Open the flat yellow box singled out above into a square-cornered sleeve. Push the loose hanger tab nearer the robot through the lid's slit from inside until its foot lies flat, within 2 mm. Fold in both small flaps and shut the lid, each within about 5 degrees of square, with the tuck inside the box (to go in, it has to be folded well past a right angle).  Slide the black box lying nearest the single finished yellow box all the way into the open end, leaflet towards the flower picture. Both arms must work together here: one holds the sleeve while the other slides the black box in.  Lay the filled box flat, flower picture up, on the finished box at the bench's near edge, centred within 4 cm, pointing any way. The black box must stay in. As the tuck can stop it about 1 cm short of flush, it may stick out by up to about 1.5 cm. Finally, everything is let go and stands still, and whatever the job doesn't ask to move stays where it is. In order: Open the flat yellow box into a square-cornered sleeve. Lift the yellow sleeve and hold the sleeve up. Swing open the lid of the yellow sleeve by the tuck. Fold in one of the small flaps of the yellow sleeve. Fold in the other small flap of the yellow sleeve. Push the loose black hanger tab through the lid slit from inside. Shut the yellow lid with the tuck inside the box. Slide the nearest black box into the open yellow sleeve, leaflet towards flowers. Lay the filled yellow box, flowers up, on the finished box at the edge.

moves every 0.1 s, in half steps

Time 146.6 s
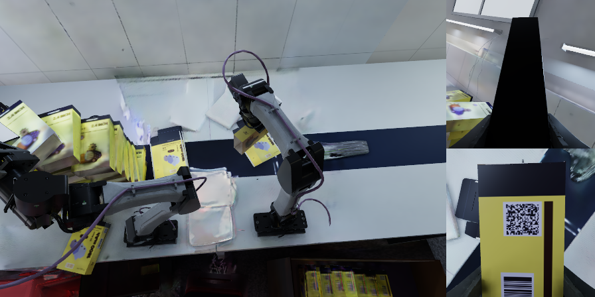C563 R535684371533591526565498424044 L382597305429471564571466562038

L479494483509490498490
L479494483509492498490
L481494486507492497490
L484496490505496497490
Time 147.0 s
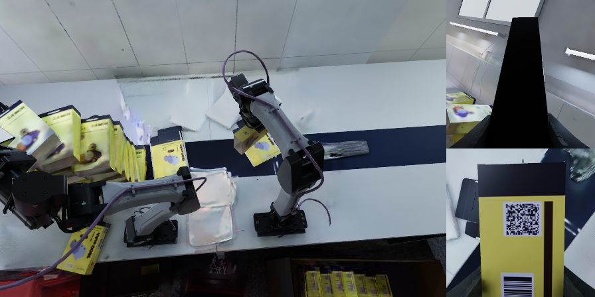C563 R535684371533591526565498424044 L380596304427469561569464563038

L487500493
L495502497
hold
hold
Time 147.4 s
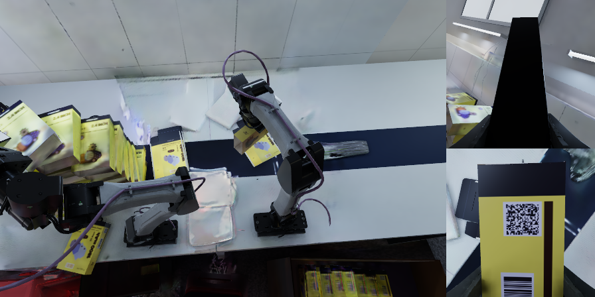C563 R535684371533591526565498424044 L379596303426469560568462563038

hold
L504500503
L504500503
L504502503
L504500503
L503502505
L504500503
L502500502
L524492521498506508490
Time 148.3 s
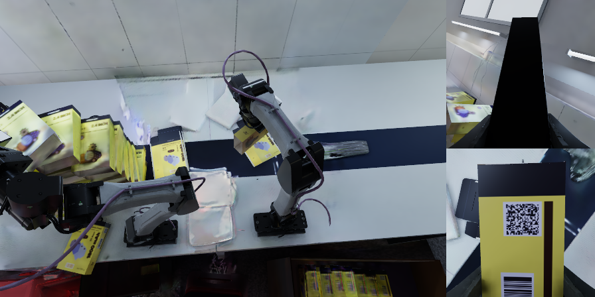C563 R535684371533591526565498424044 L379596304427469561568462563038

L547484540495510513490
L564478554494514519490
L548482535497506516490
L544484526497502514490
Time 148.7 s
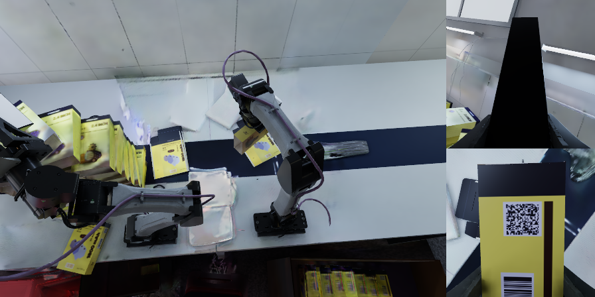C563 R535684371533591526565498424044 L390593313438465571579471554038

L544488524497502514490
L554488534497506516490
L544490524497502514490
L541498519493502513490
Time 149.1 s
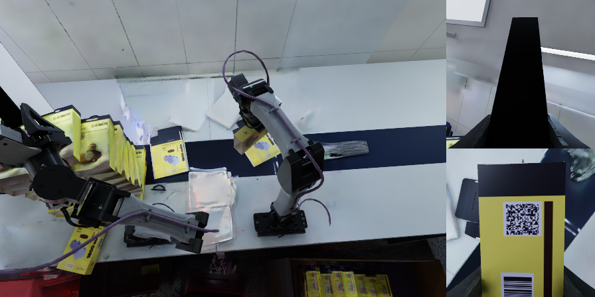C563 R535684371533591526565498424044 L401591320451461578587477543038

L535510518489500514490
L534516523487504512490
L545526528481510512490
L544530524478508516490
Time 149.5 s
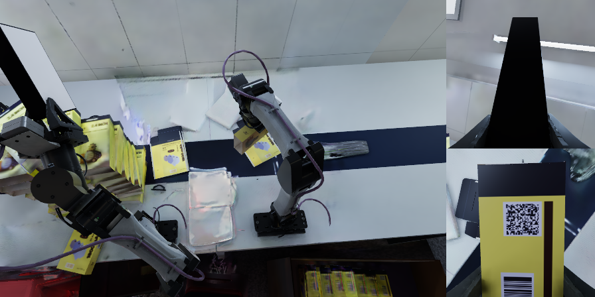C563 R535684371533591526565498424044 L410593326465464586594484531038

L528528514481500514490
L532538515478504516490
L534544513478506518490
L529538508480504516490
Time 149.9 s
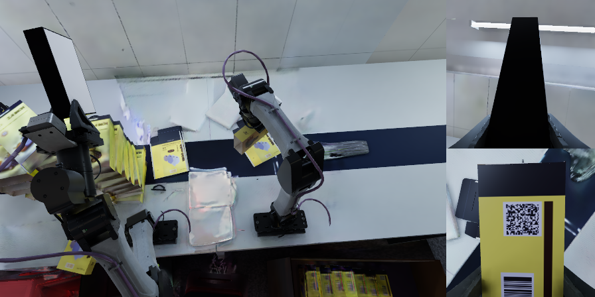C563 R535684371533591526565498424044 L419599329478471593597492521038

L534546511480510516490
L533558517476510517490
L529558518478508516490
L535564518478512516490
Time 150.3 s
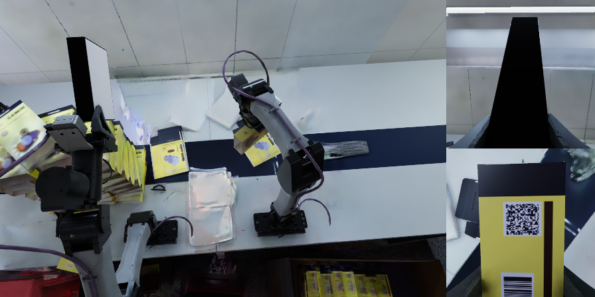C563 R535684371533591526565498424044 L427606332492479597600500508038

L536568516478512516490
L532562513483512515490
L539564510483514515490
L543568509483516515490
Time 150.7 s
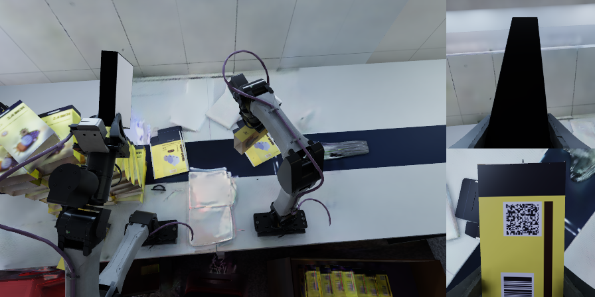C563 R535684371533591526565498424044 L434616334503489599600506497038

L549570508483520513490
L546574506485518511490
L542576505486514509490
L545574501486516507490
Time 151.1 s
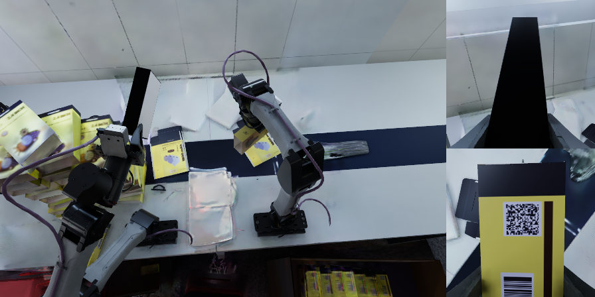C563 R535684371533591526565498424044 L444628335518499598598509482038

L533550501491512506490
L526552501491508502490
L529558500492508500490
L544570495490516498490
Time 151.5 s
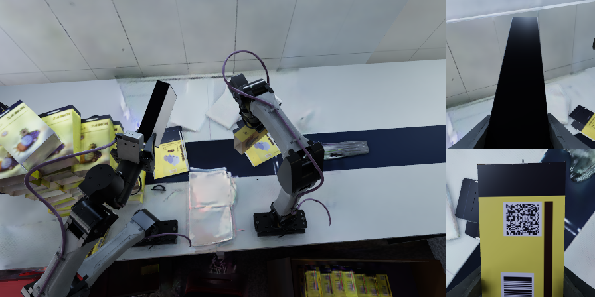C563 R535684371533591526565498424044 L450638334526507596596511473038

L535550497493512496490
L529546498493508492490
L530548494494508491490
L539562492492512490490
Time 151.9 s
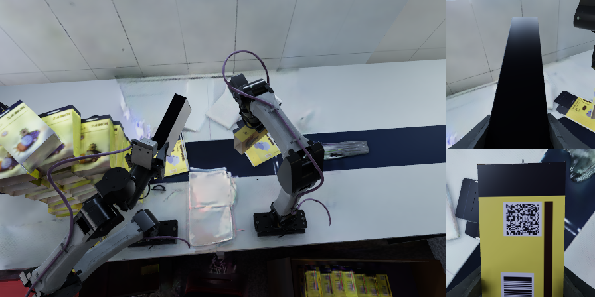C563 R535684371533591526565498424044 L456649333534514593593510464038

L532544494496508491490
L528540494496506489490
L531542490497508487490
L536554485495510487490
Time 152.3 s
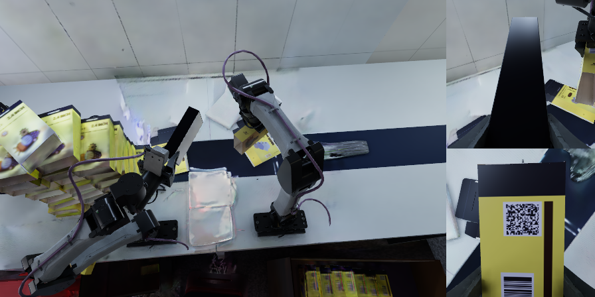C563 R535684371533591526565498424044 L462660331541519589590507457038

L527540489496506489490
L527540487496506491490
L526544485496506489490
L530556482494508491490
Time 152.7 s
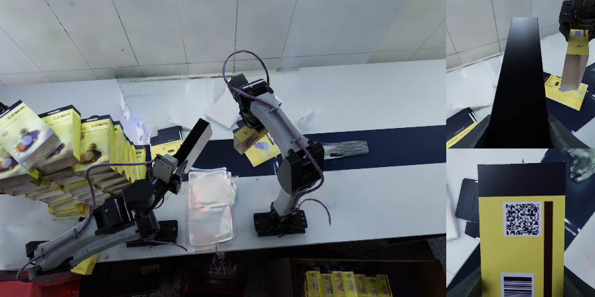C563 R535684371533591526565498424044 L467670328547523585587505450038

L523546487494506491490
L519534490496502491490
L514524491498500489490
L515524489498502489490
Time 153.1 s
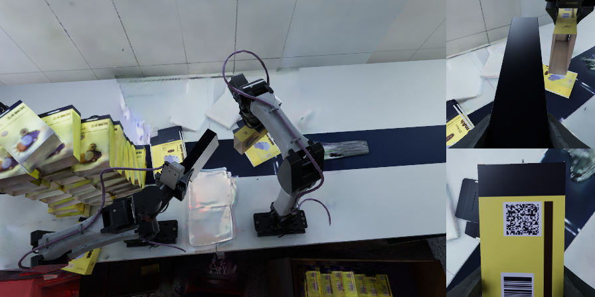C563 R535684371533591526565498424044 L471678325552526582584502446038

L512522492500502492490
L507516495500500492490
L507512495500498492490
L507510495500500492490
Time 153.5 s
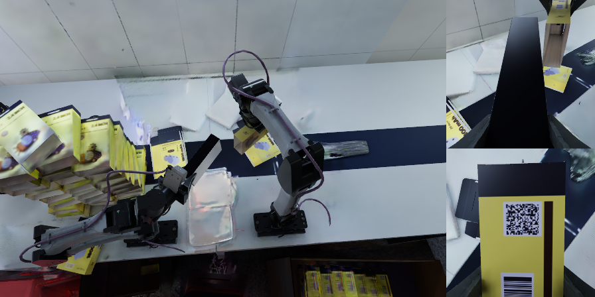C563 R535684371533591526565498424044 L473682323554527580583501444038

L507510497499498494490
L504510499501498494490
L505510497
L504508499
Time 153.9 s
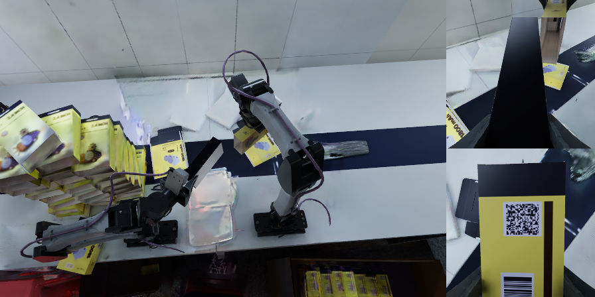C563 R535684371533591526565498424044 L474684322555527579582500443038

L502500502501498494490
L499494504501496494490
L499494504501498494490
L502494502501498494490
L501494504
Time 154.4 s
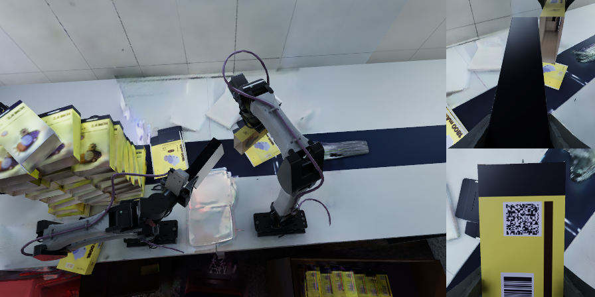C563 R535684371533591526565498424044 L474684322555527579582500443038

L502496502
hold
hold
hold
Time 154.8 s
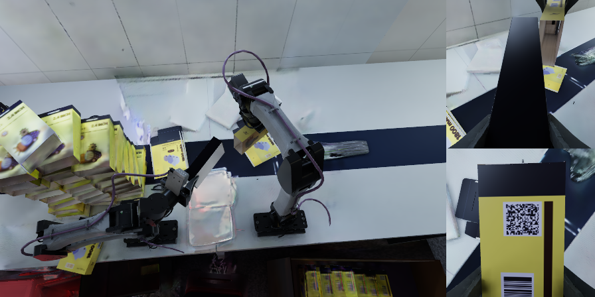C563 R535684371533591526565498424044 L474684322556525579582498443038

hold
hold
hold
L524514495500500498490
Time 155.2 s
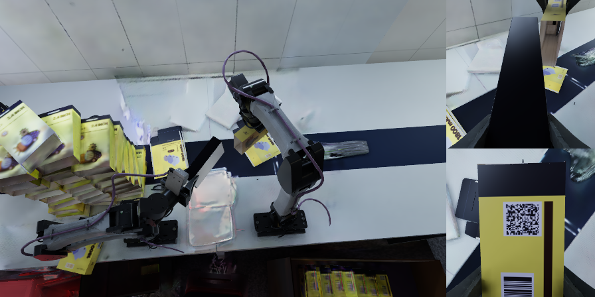C563 R535684371533591526565498424044 L474684323555525580583498444038

L543524491503500496490
L545526491
L544516497501500494490
L536498505503496486490
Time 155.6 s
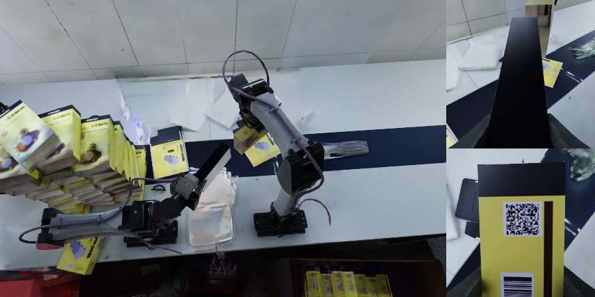C563 R535684371533591526565498424044 L481690321556526579581500442038

L535492507503496486490
L534496505502498488490
L528494504502500490490
L522492505502500492490
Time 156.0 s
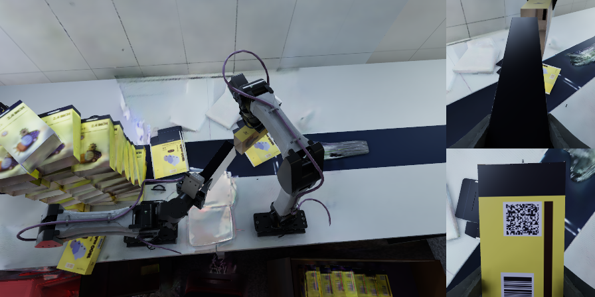C563 R535684371533591526565498424044 L486690322556523580582498443038

L519492506501500494490
L515494505
L514496509
L516494510
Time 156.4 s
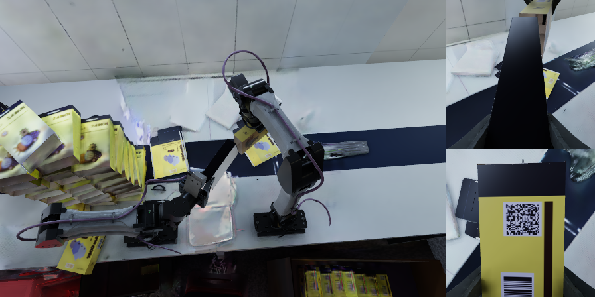C563 R535684371533591526565498424044 L487690323555522581583496444038

L517496508
L516496501
L513492499502506500490
L511492498502506500490
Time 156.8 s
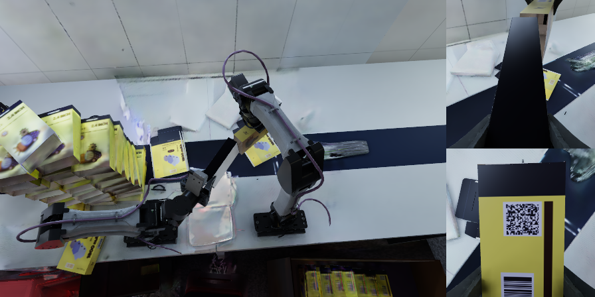C563 R535684371533591526565498424044 L488690324555522581583495445038

L509494498
L507496497
L507496497
L504496499
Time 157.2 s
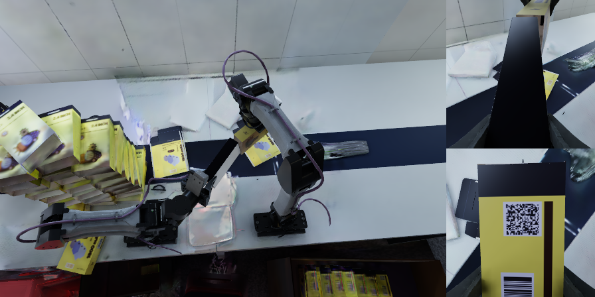C563 R535684371533591526565498424044 L489690324556522580582496443038

L502496498
L502496500
L502496500
L502496500
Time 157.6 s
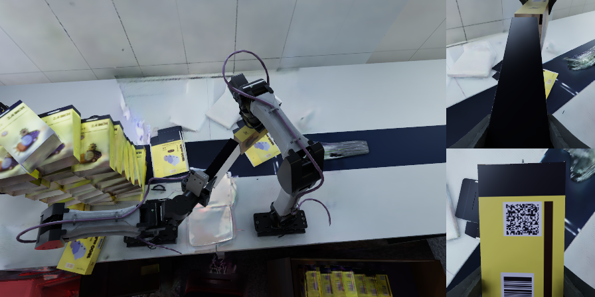C563 R535684371533591526565498424044 L489690324557522579582497443038

L500494500
L500494500
L500494500
hold
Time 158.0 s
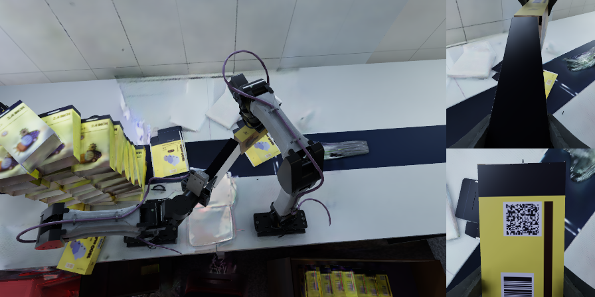C563 R535684371533591526565498424044 L490690324557522579582496443038

hold
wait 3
L503504496
L505508495498500500490
L508508493
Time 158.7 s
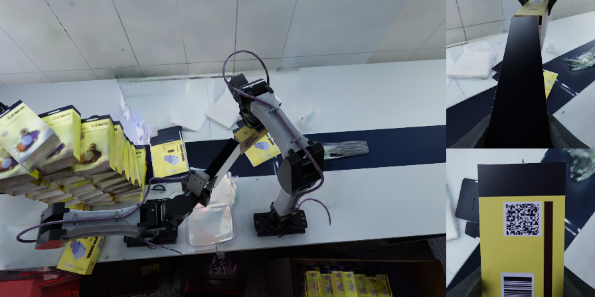C563 R535684371533591526565498424044 L490690324556522579582497443038

L508508491496500497490
L507504497
L505502503
L505502505497502495490
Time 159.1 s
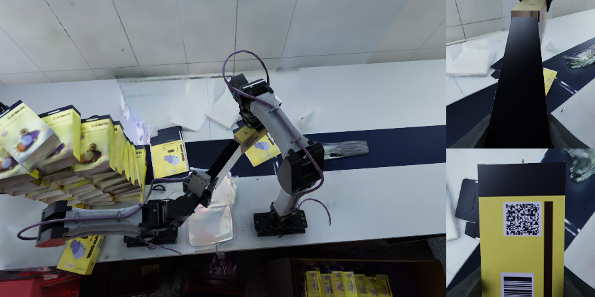C563 R535684371533591526565498424044 L491691323556523579582497443038

L507504504496504497490
L504500509496510499490
L503498513495512503490
L503498517495516505490
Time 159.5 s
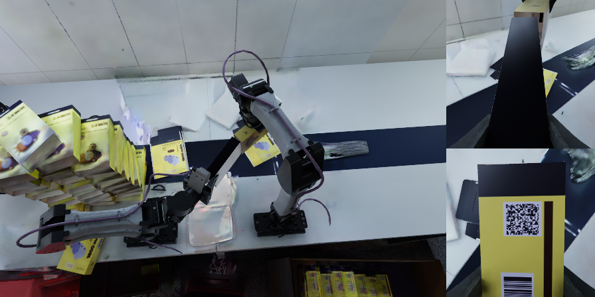C563 R535684371533590527565499424044 L491691326558524578581495442038

L505498513494520507490
L504498511494522509490
R501502494 L504498511496522509490
R498502491 L506496511494520509490
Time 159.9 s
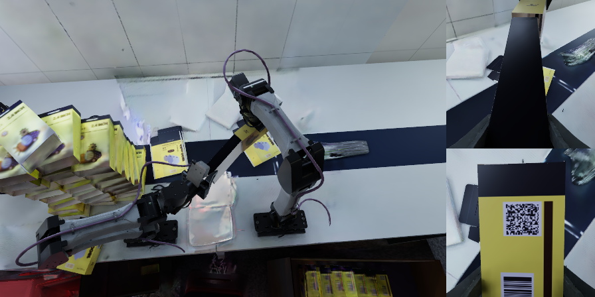C563 R536683373534590528564500423044 L490689329562527574577496437038

R496504491494496501490 L506496511494520507490
R494504489494496501490 L508496510495518505490
R491506486491496502490 L512494509497516504490
R489506485491494502490 L516492510500514502490
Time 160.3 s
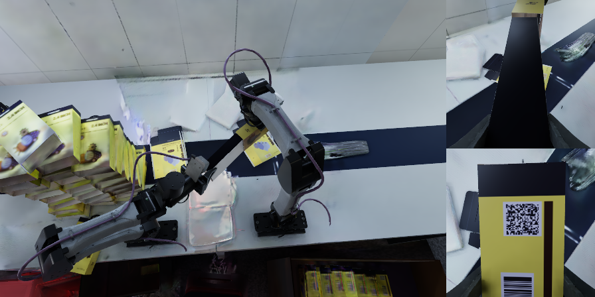C563 R538682374537588530562500422044 L490688332565531569573496432038

R487508485491494504490 L518490512500512502490
R483508482489494506490 L518490514500510500490
R478510479488492508490 L518490514500510500490
R474512478486492509490 L516490510502508498490
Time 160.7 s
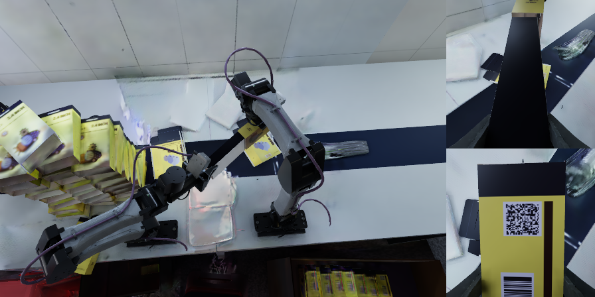C563 R540682375540586531561500421044 L491688334567533567571497430038

R470512475486490509490 L516490512502508498490
R468514475485490511490 L518488514502510498490
R467516475485490513490 L516488513502508498490
R463518472483490515490 L514488509503508496490
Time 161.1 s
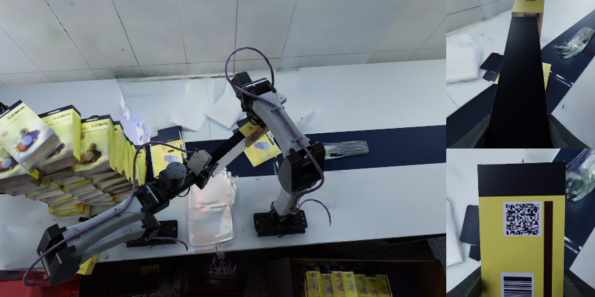C563 R541681376541585532560501420044 L491688336567535565570497429038

R462518467481488514490 L514488503503506495490
R460518467481488514490 L514488503503506495490
R460518467481488514490 L514486503503504495490
R460518467481488514490 L512486502503504495490
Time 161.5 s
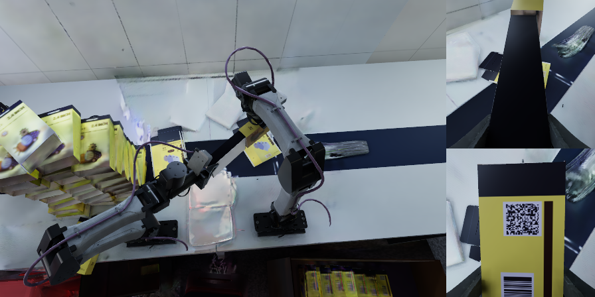C563 R541681376541585532560501420044 L491688336567536565570497429037

R460518467481488514490 L512484502505504495490
R460518467481488514490 L512484502505504495490
R460518467481488514490 L512484502505504495490
R460518467481488514490 L512484502505504495490
R460518467481488514490 L512484502505504495490
R460518467481488514490 L512484502505504495490
R460518467481488514490 L512484502505504495490
R460518467481488514490 L512484502505504495490
R460518467481488514490 L505486495506502493490
R460518467481488514490 L499486487506500493490
R460518467481488514490 L492490480506498493490
R461518469481488514490 L489496475506496493490
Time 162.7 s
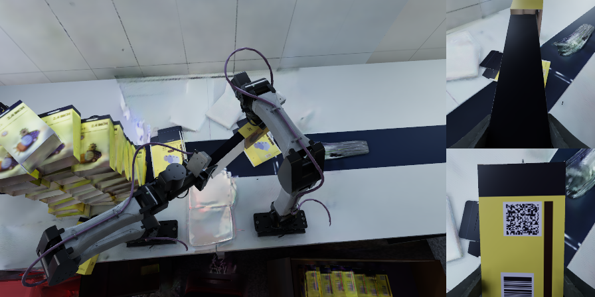C563 R540682375540586531561500421044 L491688334567536565570498429037

R468514475485490513490 L487498475506494491490
R475512482488492510490 L487498477504492491490
R484508490492496507490 L488500479504490489490
R491504496 L490502480507488487490
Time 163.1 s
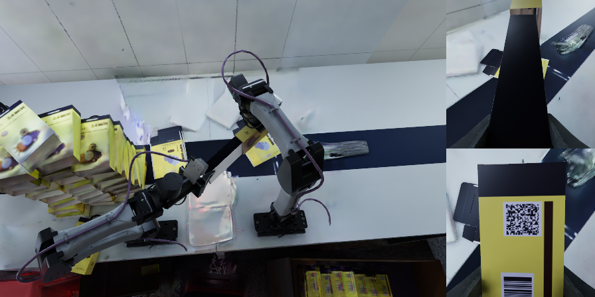C563 R536683371536589527565497424044 L488688329566535566571498430037

R496502501 L494502491506488489490
R498502508503506505490 L491502494506486489490
R501500513505506503490 L491498496505484487490
R501498513505506503490 L491498494505484485490
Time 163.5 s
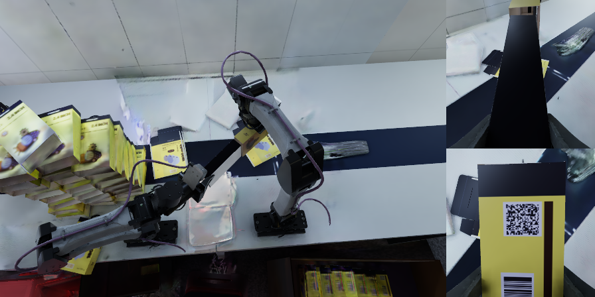C563 R535684370534591525567495426044 L487689325565531569573499432037

R503498513506506501490 L489500496505484487490
R507498514508506500490 L489498496505484485490
R510498512507506497490 L491496494505484485490
R512498513507504495490 L493496494505486487490
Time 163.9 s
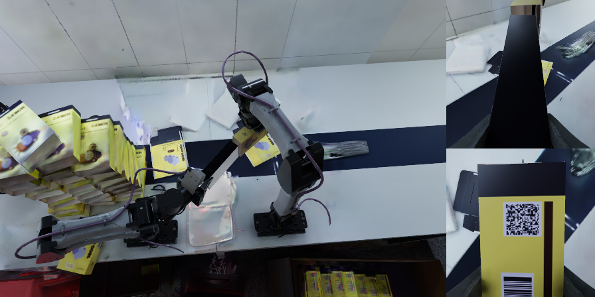C563 R534684370531592524566497425044 L486690323562529573576499435037

R514496513508504493490 L496494501503490486490
R514496513508502493490 L497494505503492486490
R512496511506502493490 L497496505501494488490
R511496508504500493490 L498500502500496490490
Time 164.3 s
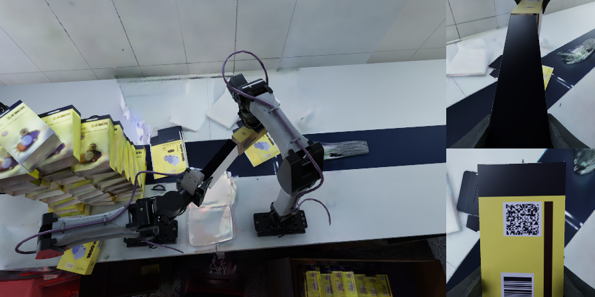C563 R533684370530592525565499424044 L486688323561525575578497438037

R511496506504500491490 L498508502499496494490
R511498506504500493490 L498510502
R509498504503500495490 L500508500
R506500501
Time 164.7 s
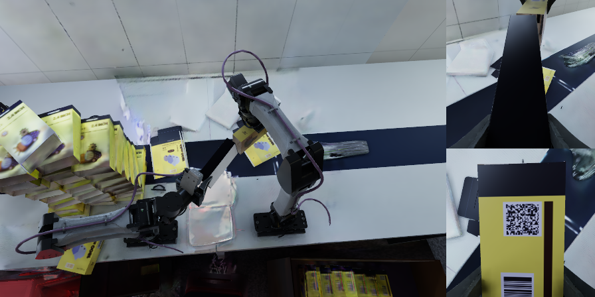C563 R534684371532591527565499424044 L486689324560524576579495439037

R504500499
hold
L500504500
L500504500
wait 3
L504504501
L509504504501502504490
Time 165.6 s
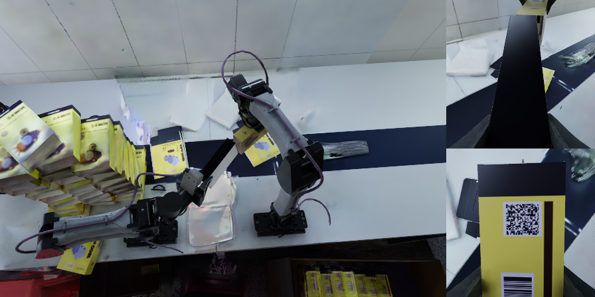C563 R535684371533591527565498424044 L486689323560524576579495439037

L513504505
L517502506
L517496506502504498490
L519492506
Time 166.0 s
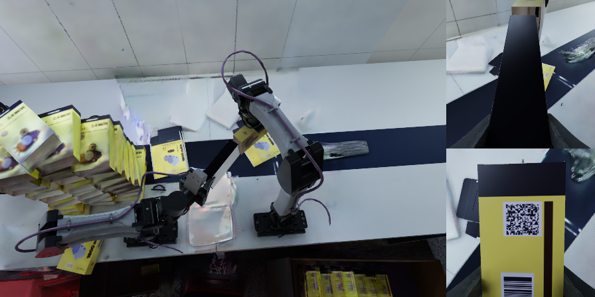C563 R535684371533590527565498424044 L488691324560526576579497439037

L516494501
L517494497502504498490
R496500497 L515494495502506498490
R495500497 L514494493
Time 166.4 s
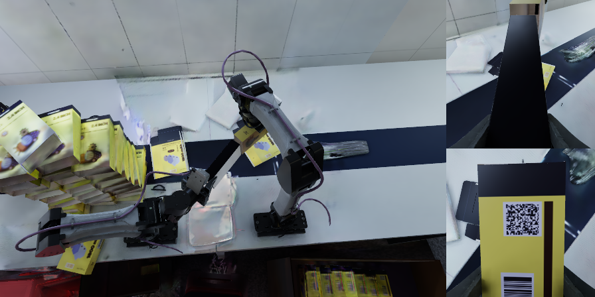C563 R535683372534590527565498424044 L489692324560527576579497439037

R495502497 L511492494
R495502497 L509490494
R496502497 L509490498
R496500497 L510492500
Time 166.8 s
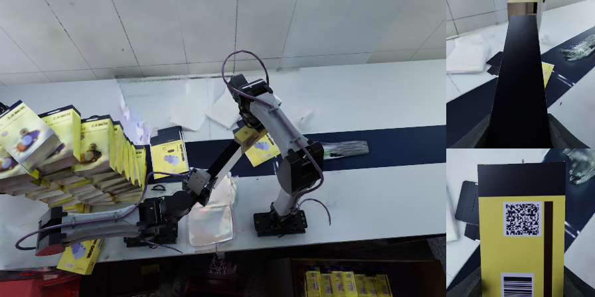C563 R536684372534590527565498424044 L490693324560527575579498438037

R496500497 L512492502
R496500497 L511494504
R496500497 L513492507503504496490
R495500497 L514490509503504496490
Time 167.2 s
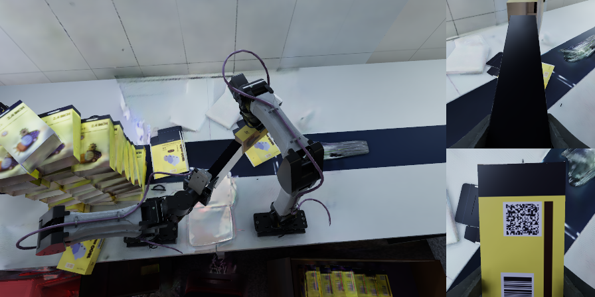C563 R536683372535590527564498424044 L491693325560527576579498439037

R495500495 L516488513501506496490
R493500492 L518484514501506494490
R494502491495498503490 L517482508501506494490
R494502489493498503490 L516478503504506493490
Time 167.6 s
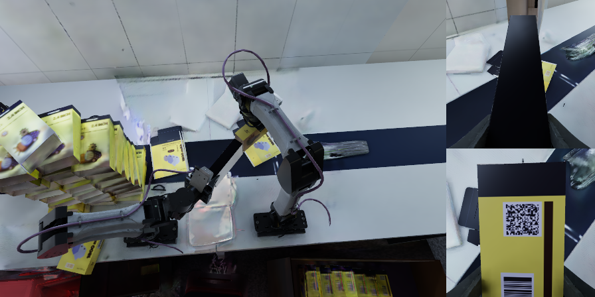C563 R536683373536589529564499423044 L492694327559528575579499438037

R493502486493498503490 L514476501504506493490
R493502486493498503490 L512476501504506493490
R492502488493498503490 L512476501504506493490
R494502489493498503490 L512476501504506493490
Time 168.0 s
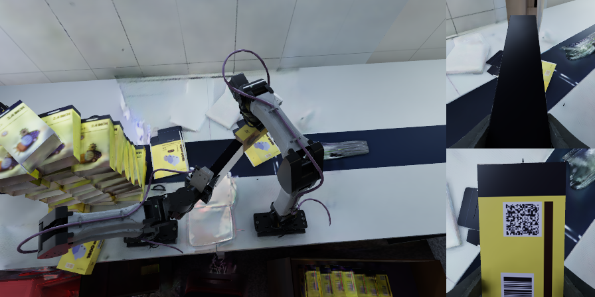C563 R537683373536589529564499423044 L492694327560528575578499438037

R494502489493498503490 L512476501504504493490
R492502488495498503490 L512476501502504492490
R492502490495498505490 L512476501502504492490
R491502492495498505490 L510474502502502490490
